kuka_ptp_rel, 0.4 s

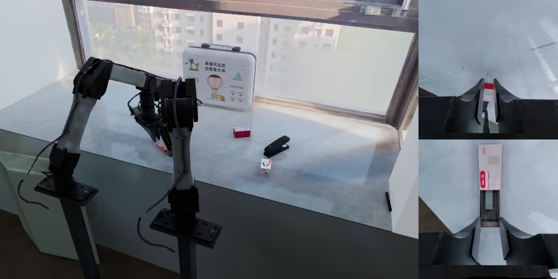R joints 28 95 52 -15 -16 -23, 307 -33 35, 32 48 -82, 82 -57 -1, 32. L joints -15 126 96 -61 0 -82, 386 92 20, -1 1 -100, 92 -38 -2, 16. Camera -645 -562 794, 78 31 -55, 37 -93 0

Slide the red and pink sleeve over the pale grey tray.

R: PTP_REL {A1 0.14, A2 0.01, A3 0.05, A4 1.39, A5 -1.16, A6 -0.46}
R: GRIP(29.7)
L: GRIP(16.0)
